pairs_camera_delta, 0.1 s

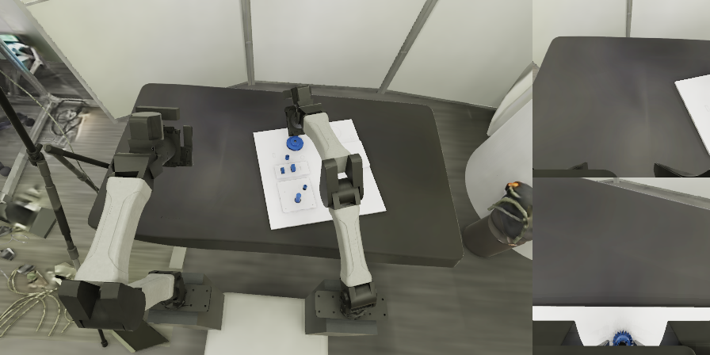R 109 -160 1117, -10 -10 99, 98 -16 8, 26. L -244 -62 828, 3 -35 94, 100 5 -2, 73. Camera 934, 0 -47 -88

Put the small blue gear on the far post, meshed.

R: position x=-2 y=-25 z=-41 rotation rx=+2.5 ry=-0.7 rz=-0.2 grip=+1 | L: position x=+0 y=+0 z=+0 grip=+1
